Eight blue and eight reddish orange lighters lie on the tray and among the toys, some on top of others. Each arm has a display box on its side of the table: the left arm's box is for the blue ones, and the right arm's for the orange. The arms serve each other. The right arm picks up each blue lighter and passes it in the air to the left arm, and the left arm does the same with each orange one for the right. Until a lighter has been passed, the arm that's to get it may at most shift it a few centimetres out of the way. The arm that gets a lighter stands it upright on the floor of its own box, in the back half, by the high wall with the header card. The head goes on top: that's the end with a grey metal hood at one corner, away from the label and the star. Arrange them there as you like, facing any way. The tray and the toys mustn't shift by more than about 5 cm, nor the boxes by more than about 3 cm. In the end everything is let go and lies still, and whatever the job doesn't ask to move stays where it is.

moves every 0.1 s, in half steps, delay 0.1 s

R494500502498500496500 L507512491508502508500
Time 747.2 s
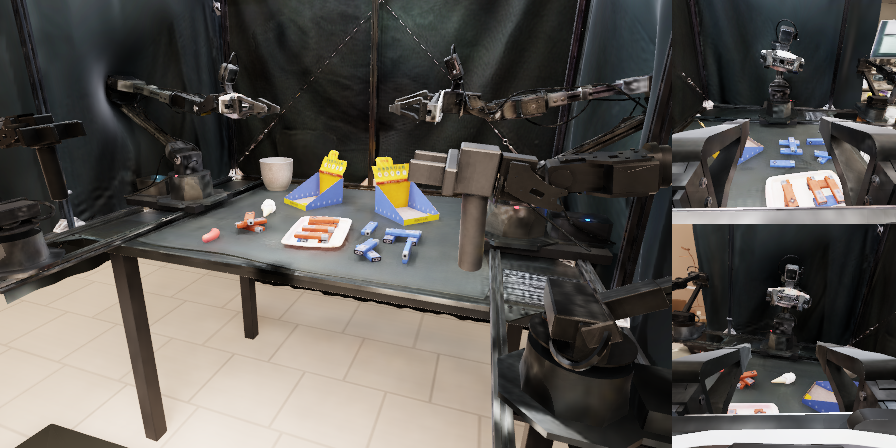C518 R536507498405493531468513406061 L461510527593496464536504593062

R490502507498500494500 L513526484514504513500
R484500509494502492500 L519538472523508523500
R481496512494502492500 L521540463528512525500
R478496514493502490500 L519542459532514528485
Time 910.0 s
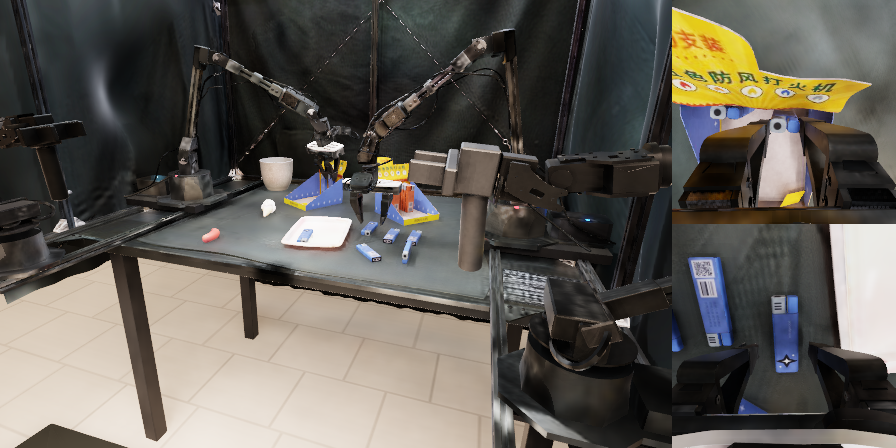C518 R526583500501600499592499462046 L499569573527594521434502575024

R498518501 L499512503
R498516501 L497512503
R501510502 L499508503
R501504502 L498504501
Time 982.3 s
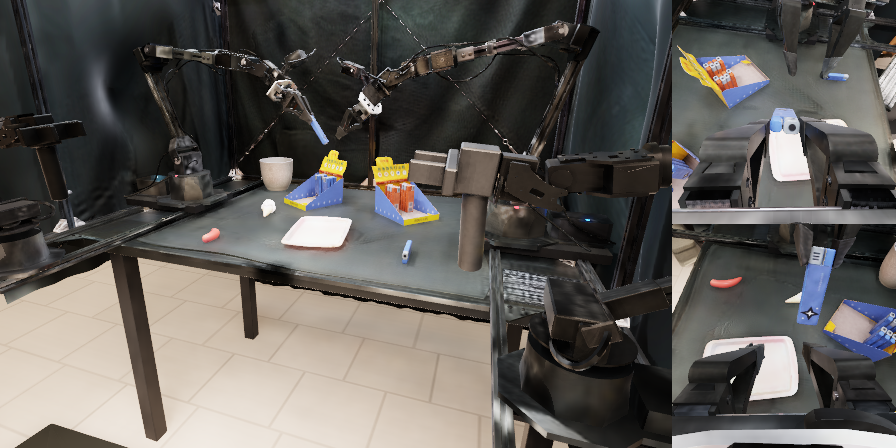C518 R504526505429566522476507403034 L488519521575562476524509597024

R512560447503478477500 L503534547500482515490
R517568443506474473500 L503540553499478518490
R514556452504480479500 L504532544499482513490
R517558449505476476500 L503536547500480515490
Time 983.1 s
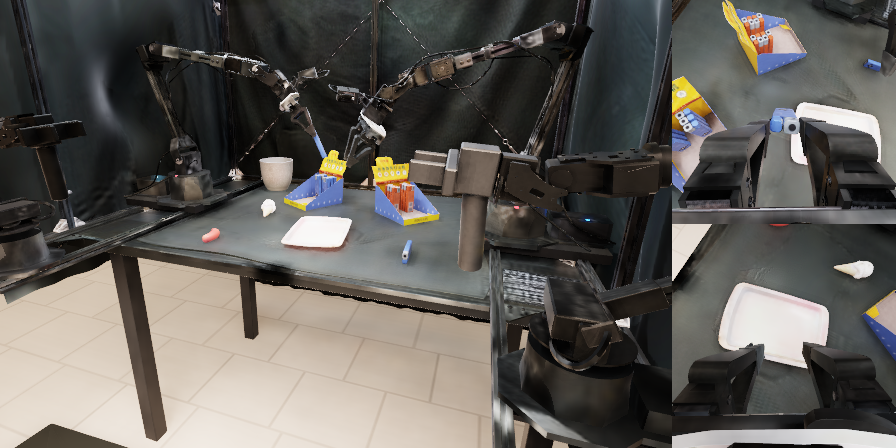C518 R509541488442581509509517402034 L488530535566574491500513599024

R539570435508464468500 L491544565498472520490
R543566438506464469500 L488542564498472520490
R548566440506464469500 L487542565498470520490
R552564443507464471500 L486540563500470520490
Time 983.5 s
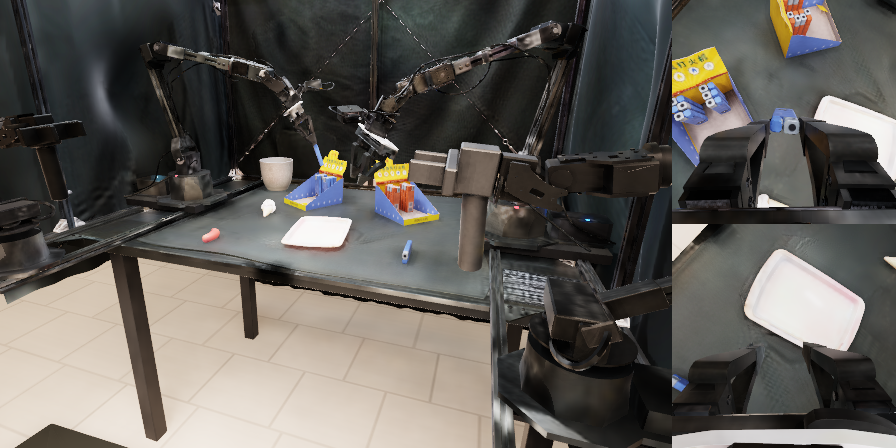C518 R515551477456590502536519409034 L487538546557582501480513597024

R554562444507464471500 L484538564499470518490
R557560445507464471500 L481536563501470517490
R558556449506464469500 L480534563501470517490
R562554451507464471500 L477534562501470517490
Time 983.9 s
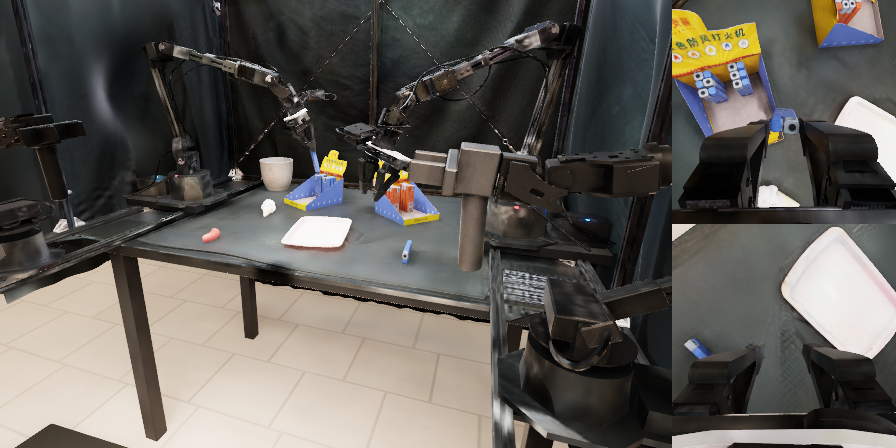C518 R522558470468595498555517418034 L485543554549587508465511593024

R565554454507464471500 L474534561499468518490
R566550456507462471500 L472534562499468518490
R568548460509462470500 L472534560501470517490
R568548466507462471500 L478542564501470517490
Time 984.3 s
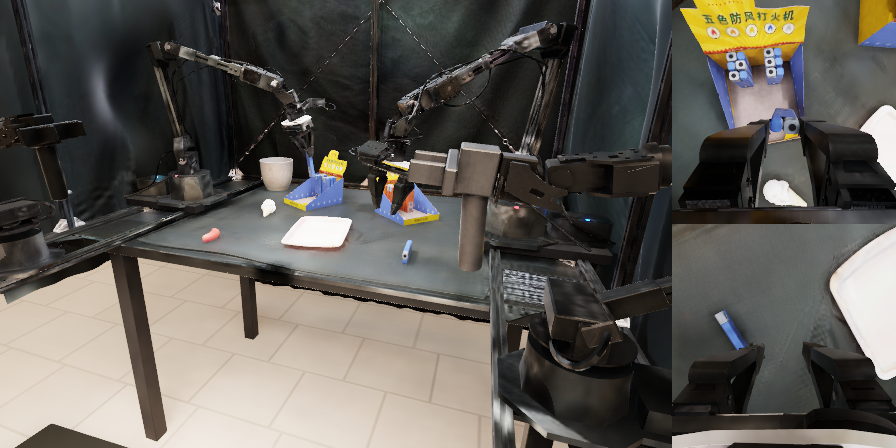C518 R531564462482598497573512433034 L481548562539591515449508586024

R567546469507462471500 L482550564501470517490
R550534480504476479500 L488536549501480513490
R542536486504480483500 L497532538503486507490
R535538491504478485500 L505534533502490504490
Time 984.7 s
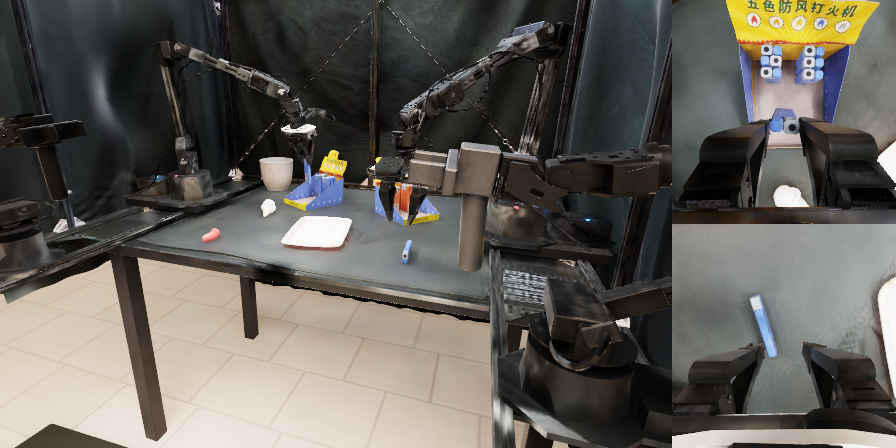C518 R538569458494600498586504449034 L479556571529594519437503578024

R531540491503478488500 L509534531502492504490
R529536492503480488500 L505530533502492504490
R524528496502488490500 L501516523501494502490
R523526497503488492500 L504512520
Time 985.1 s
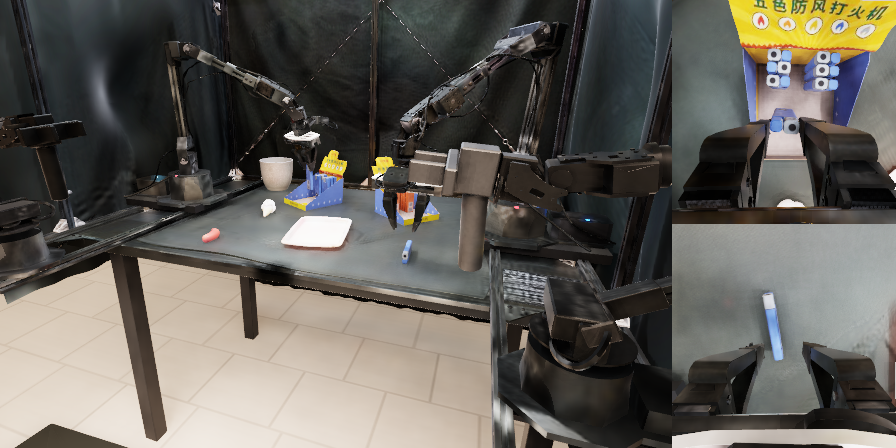C518 R540572457498600499591502459034 L481561574527594520436502576024

R521526498501488493500 L503512518
R521528498501488493500 L505514517
R520528500501490493500 L503512518
R520528500501490493500 L503512518
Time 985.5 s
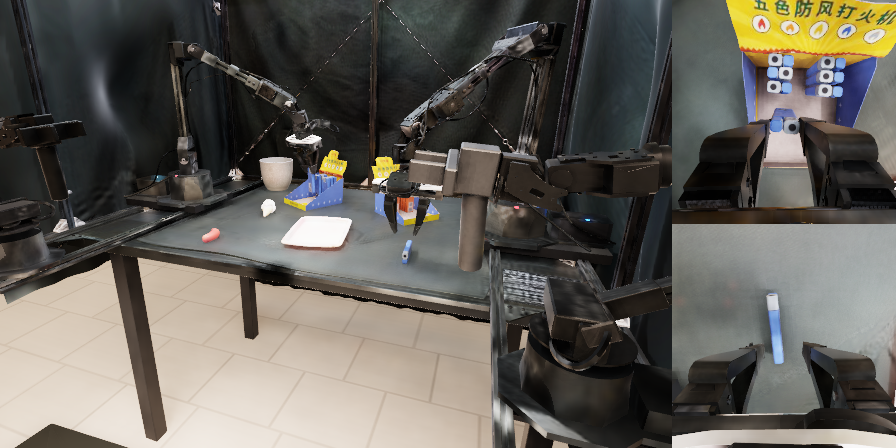C518 R541574457498600499593502464034 L482564575527594520435502576024

R520528500503490492500 L503512518
R522526499503492492500 L503508518
R522522499501494493500 L500502515
R521516498501494493500 L499498513
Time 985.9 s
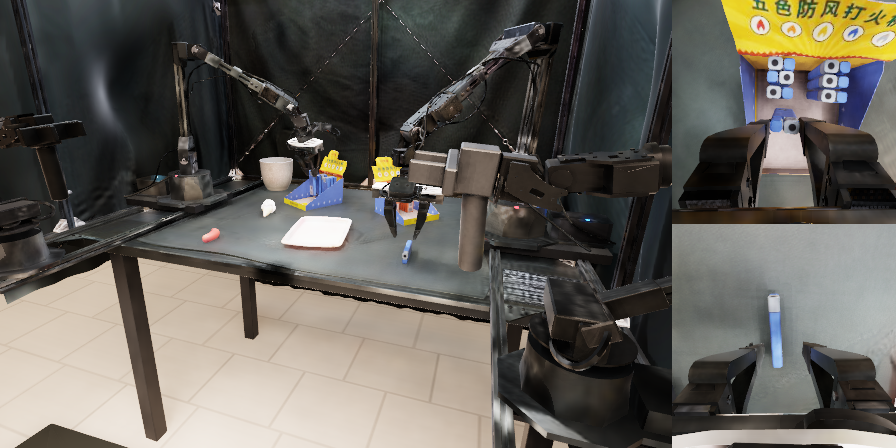C518 R541577457498600499595501468034 L483566576527594520435502576024

R520514500501496493500 L499496513
R520514500501498493500 L499496513
R520514500501498493500 L499496513
R514510498 L500496509
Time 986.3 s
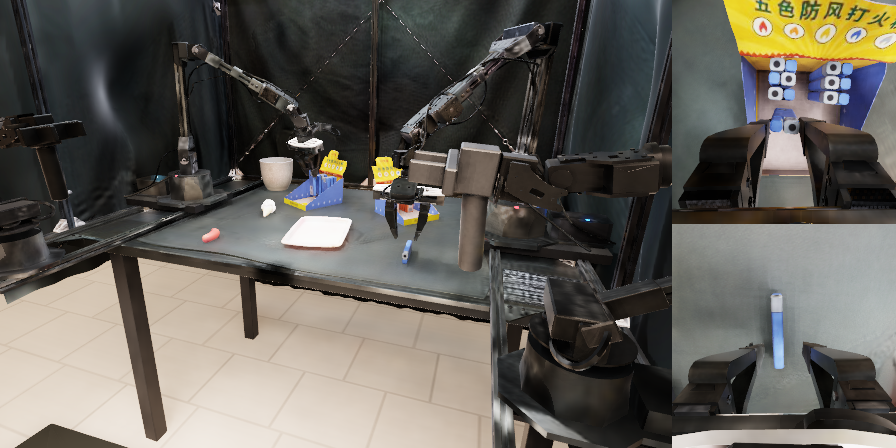C518 R541577457499600499595501469034 L482566576527594520435502576024

R510508498 L500496504
R504504500 L502496504
hold
hold
